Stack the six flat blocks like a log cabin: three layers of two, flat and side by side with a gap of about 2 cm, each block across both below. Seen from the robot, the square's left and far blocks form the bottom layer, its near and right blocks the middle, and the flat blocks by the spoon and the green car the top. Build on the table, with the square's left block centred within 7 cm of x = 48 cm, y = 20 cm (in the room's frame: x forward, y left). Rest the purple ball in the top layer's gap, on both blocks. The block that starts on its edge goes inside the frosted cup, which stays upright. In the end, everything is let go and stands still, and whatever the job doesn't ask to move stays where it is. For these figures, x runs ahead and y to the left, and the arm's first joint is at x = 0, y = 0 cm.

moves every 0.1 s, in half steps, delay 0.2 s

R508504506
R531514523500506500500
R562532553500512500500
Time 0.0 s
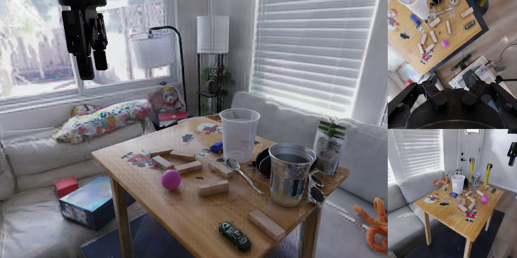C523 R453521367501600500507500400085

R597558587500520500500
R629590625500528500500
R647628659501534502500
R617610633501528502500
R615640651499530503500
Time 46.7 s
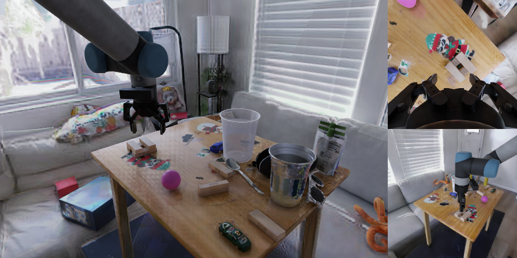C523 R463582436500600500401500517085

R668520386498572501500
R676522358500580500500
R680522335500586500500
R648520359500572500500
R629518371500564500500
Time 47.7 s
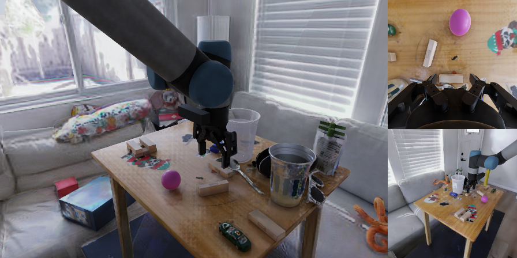C523 R511587400500600500439500579085

R503504497
R502504499
hold
hold
hold
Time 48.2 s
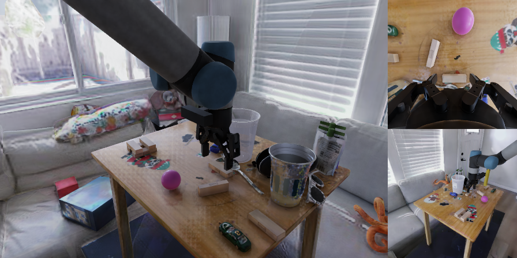C523 R513587398500600500441500580085

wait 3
R502506506
R506512511
R511518515
R515522520
R514528516
R510532511
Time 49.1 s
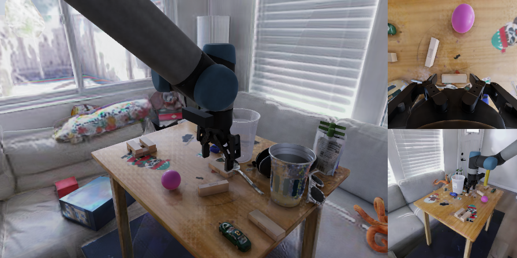C523 R513589399500600499440500580085

R506530506
R503528503
R503522503
R501518502
R498512501
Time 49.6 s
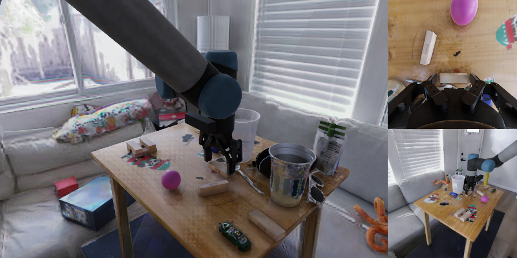C523 R515593401500600499440500580085

R498508501
R497506499
R497506499
R497504499501500502460
R497502499501500502460
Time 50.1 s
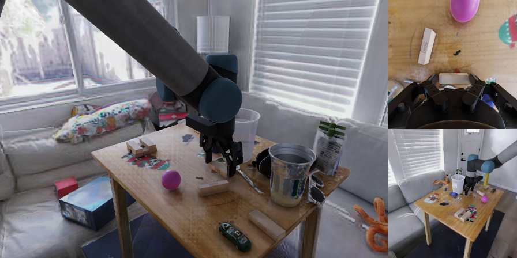C523 R515594401500600500440500580085

R497490499501500502460
R497478499
R499466498500500500460
R500456500500500500460
R499450496501484497460
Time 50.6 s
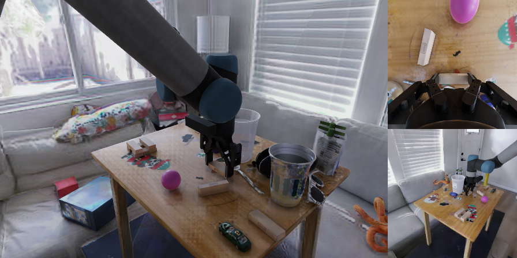C523 R515594401499600500440500580072

R497446492501468497460
R493448485501452497490
R488452479501440497490
R485456474502434499490
R481458470502432499490
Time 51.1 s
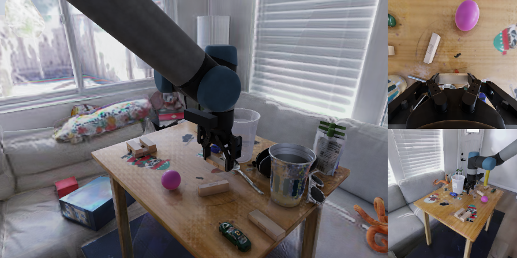C523 R514589400499600500432500573072

R485466475502448499490
R490474482502464499490
R494482489499480498490
R498486494499490498490
R501490497
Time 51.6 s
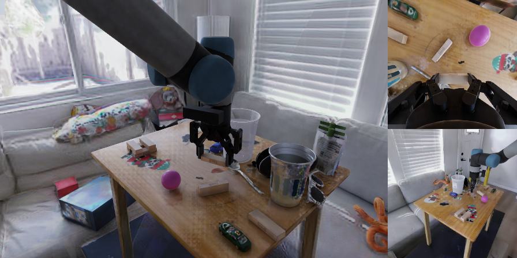C523 R511585396499600500414499550072

R502490499
R502492499
R500494500
R500496500
hold
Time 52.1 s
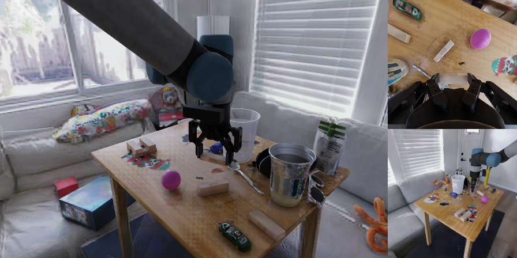C523 R511583396499600500412500547072

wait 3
R487502517500492500490
R452502557500468500490
R396500611500434500490
R332500663500398500490
R350500642500410500490
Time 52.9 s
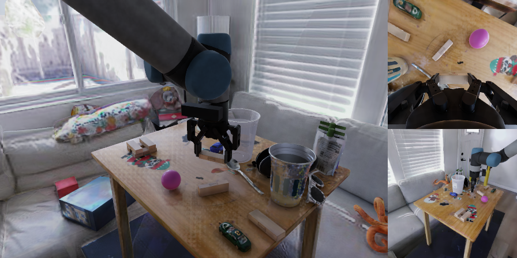C523 R509583398500600500410500544072

R306500663500390500490
R272500667500378500490
R312498632500400500490
R290498627500394500490
R298498609500400500490
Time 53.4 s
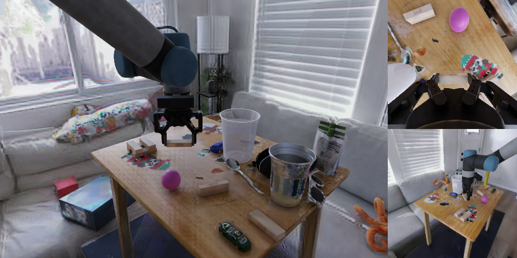C523 R483583421500600499400500493072

R325498587500414500490
R373498560500438500490
R421500535500462500490
R458500519502480499490
R480500509502490499490
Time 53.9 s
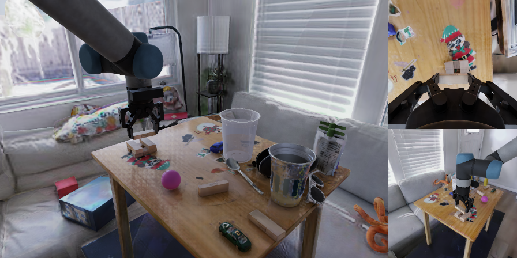C523 R456583437500600499414499449072

R491500503
R496498501
hold
hold
hold
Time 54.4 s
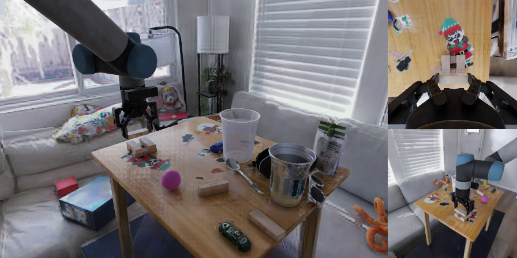C523 R452583438500600500418500443072

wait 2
R502506499
R501510497
R501516497
R499522498
R499526498
R499528498
R499526498
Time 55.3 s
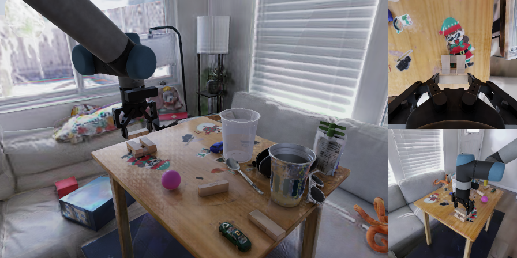C523 R452583438501600501418501443072

R499524498
R499518498
R499516498
R499512498499500503514
R499512498499500503513
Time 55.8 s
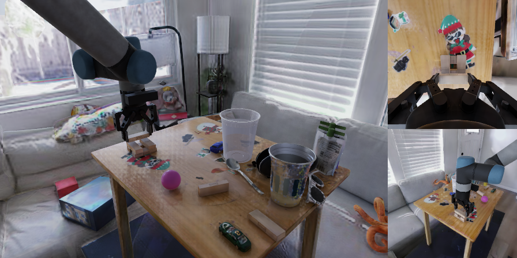C523 R452586438501600501418501443072

R499510498499500503513
R499510498498500501513
R499496498498500501513
R499482498
R500468500
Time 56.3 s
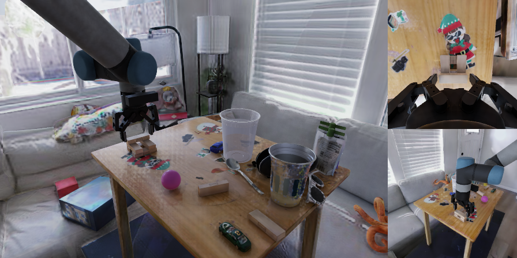C523 R452587438500600501418500443085

R503456501
R503448503513502508460
R502442506529506518460
R502452506529506516460
R502464506523504513490
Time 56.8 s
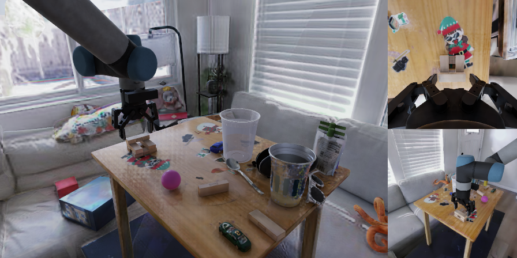C523 R452584438498600501418499443085

R501476504515502507470
R501484502508500504486
R501488502
R501490502
R501492502
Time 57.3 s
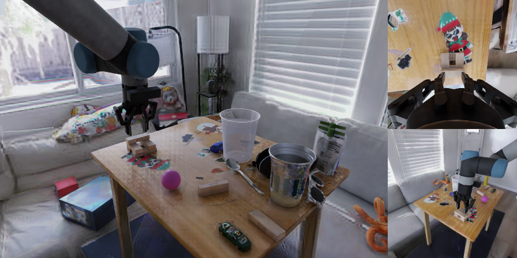C523 R452580438491599511417499445045

R500494500
R500496500
hold
hold
hold
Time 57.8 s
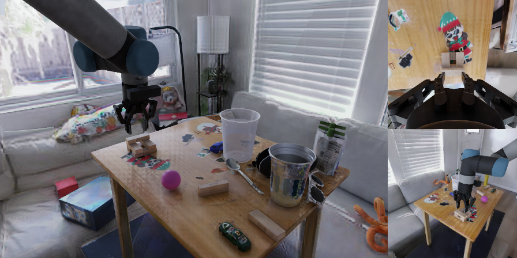C523 R452578438491599512417500444045

hold
R513500495
R546498480
R596494454
R655490422501500502500
R710484380501502504500
R678486395
R706482360502502506500
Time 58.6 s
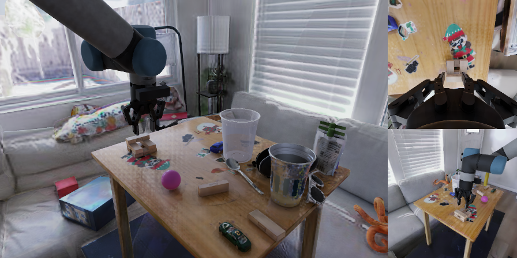C523 R461578434491599512417499444045

R724480320502502506500
R681484350502500506500
R698480306504500507500
R644486352504500505500
R659484309506500506500
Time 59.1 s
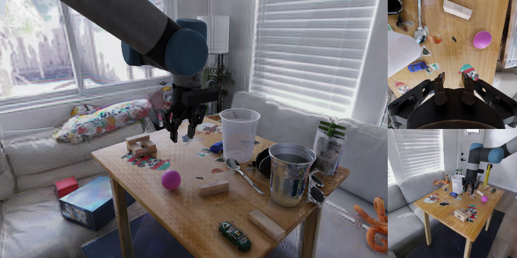C523 R492575412489599512416498445045

R666480268508502506500
R633484307508502504500
R633482277510502503500
R619482267511502502500
R589486315510502503500
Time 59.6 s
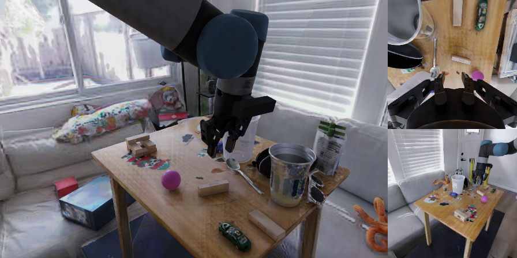C523 R516571383487598515416497445045

R578486313510502503500
R562488333509502501500
R546490362507500502500
R532494402
R520498440
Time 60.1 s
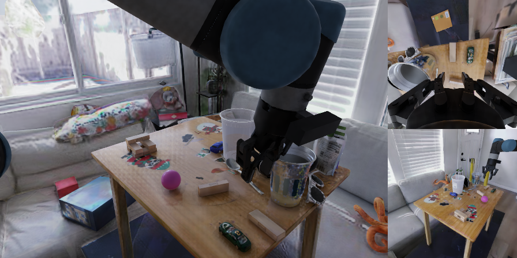C523 R529568354486597520416499446045

R511502469
R506504485
R504504492
R503504497
R502504499
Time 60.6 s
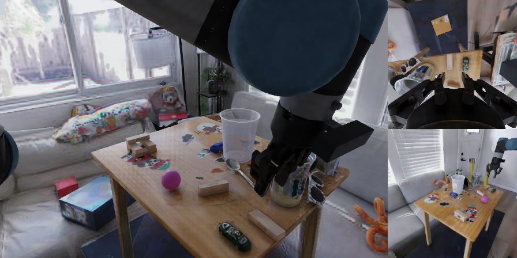C523 R532568345486597521416500446045

hold
hold
hold
hold
hold
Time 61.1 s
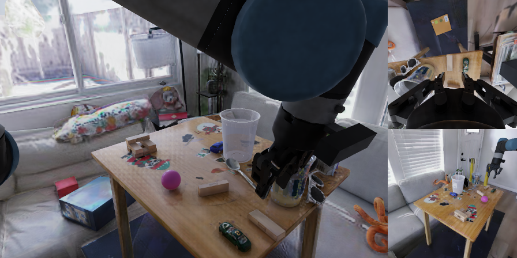C523 R533568344485596522416499446045

R502506506
R505514509
R508520512
R509526514
R511528515
R511530515
R508534512
R507538508
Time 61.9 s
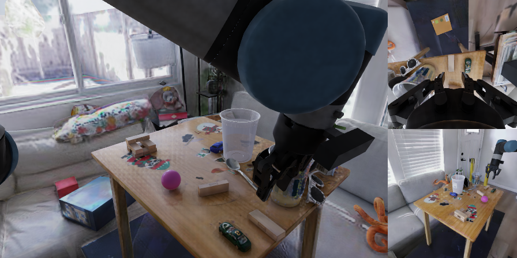C523 R534571346485597522416499446045

R504542505
R501546502
R498548501
R496548501
R496548501
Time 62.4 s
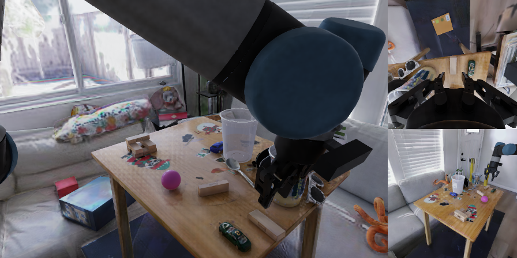C523 R535576347486597522416500446045

R494548502
R494550502
R494550502
R494550502
R494550500
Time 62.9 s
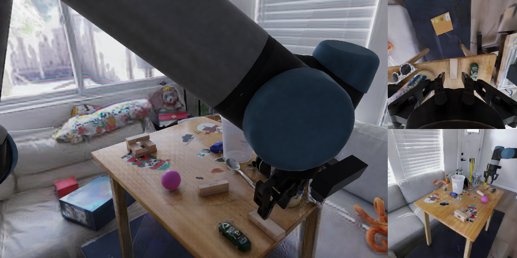C523 R535583347486597522416500446045

R494544500
R496536499
R496528499
R496522499
R496516499
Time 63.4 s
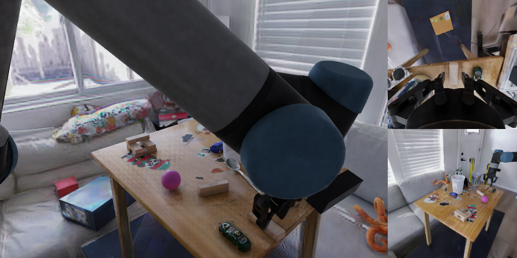C523 R535589347486597522416500446045

R496512499
R496508499
R494506500
R496504499
R496502499
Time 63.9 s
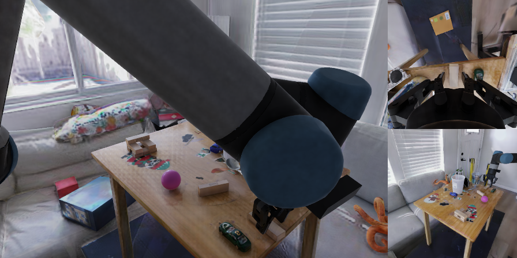C523 R535591347486597522416500446045

R498500501500502500460
R500498500500502500460
R500486500500502500460
R502474499
R502464499499500498465
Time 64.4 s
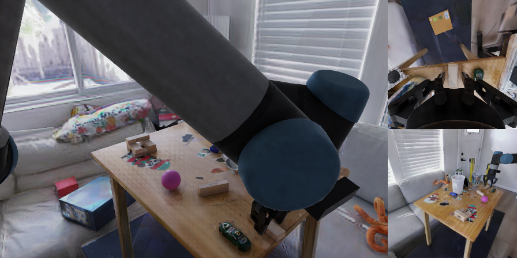C523 R535592347485596522416499446040

R502452499499500498478
R500448494499482498477
R498446488499466498477
R494448481499450498490
R490452476501440497490
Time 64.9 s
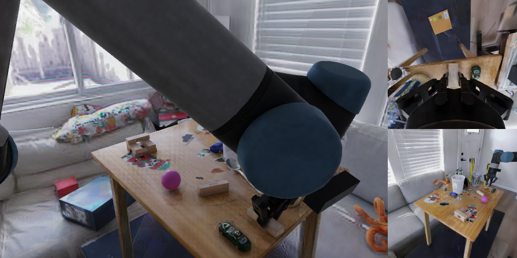C523 R534588347484596522417499445023

R486454471501434497490
R483456470501432497490
R483458468499430498490
R482458466499430498490
R489464474499446498490
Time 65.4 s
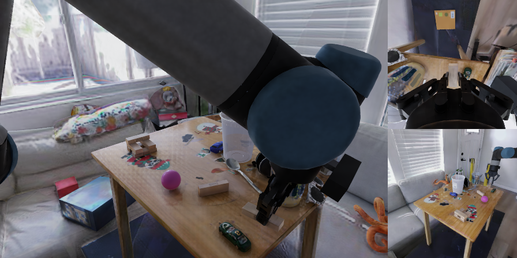C523 R531583344479596517437499423023

R494472481499464498490
R499478490499478496490
R502484495499490496490
R504486499499494496490
R504488499
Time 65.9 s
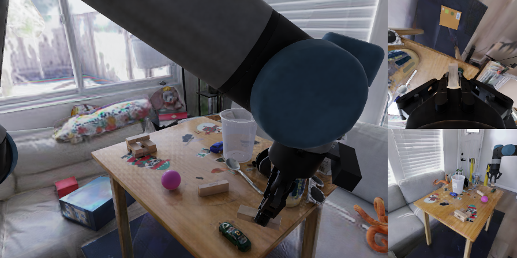C523 R529580340475596511458499409023

R504490501
R504492501
R503494501
hold
hold
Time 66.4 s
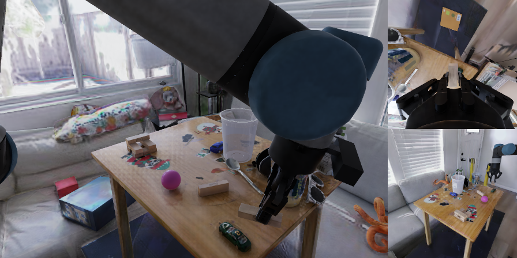C523 R529578340476597510460499408023

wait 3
R496502514501498502490
R486502558501486502490
R465502622501470502490
R436502695500450500490
R395502762500430500490
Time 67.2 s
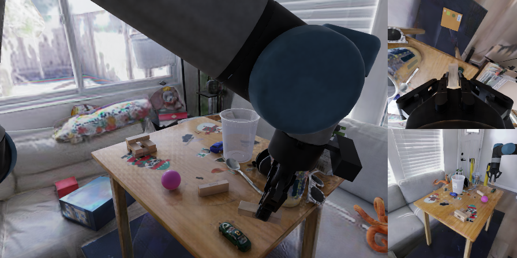C523 R529578342476597509461499408023

R406504720500440500490
R370504751501428502490
R396504685501446502490
R355504719501434502490
R385504664501450502490
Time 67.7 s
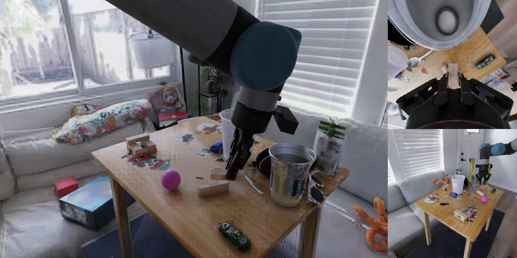C523 R516577375475597502490500400023

R339504696500436500490
R296504715498426501490
R327506673498440501490
R298506677498434501490
R292506659499436503490
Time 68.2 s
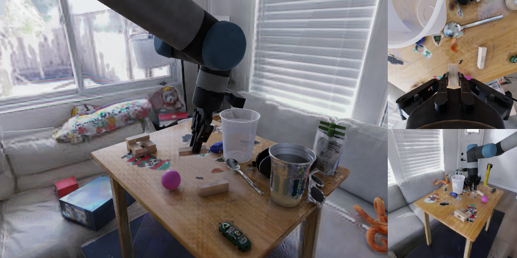C523 R495576404475597495522500402023

R336506619499450503490
R344506602499452503490
R379506573498464501490
R415506548500474500490
R446506529500484500490
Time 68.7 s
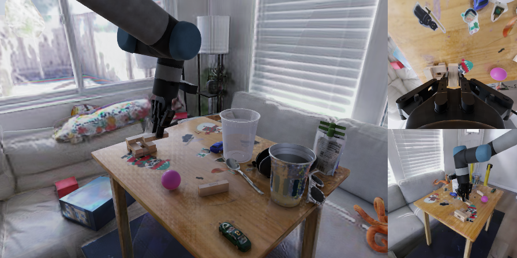C523 R468576426478597487549500413023

R471508514500492500490
R485508507
R492508503
R496508499
R497508497
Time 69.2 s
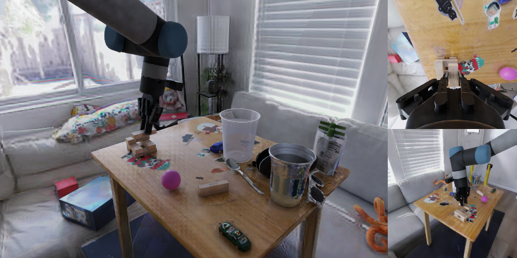C523 R460576431479597486557500418023

R497506497
R499506496
hold
hold
hold
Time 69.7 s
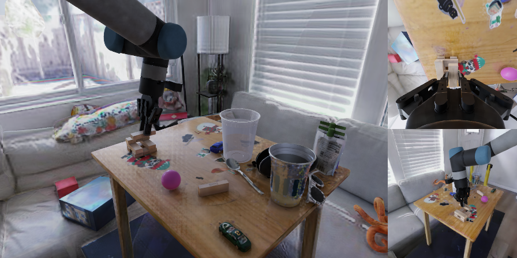C523 R459577431479597486557500418023

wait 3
R500508500
R499520498
R499530498
R499536498
R499532498
R500528500
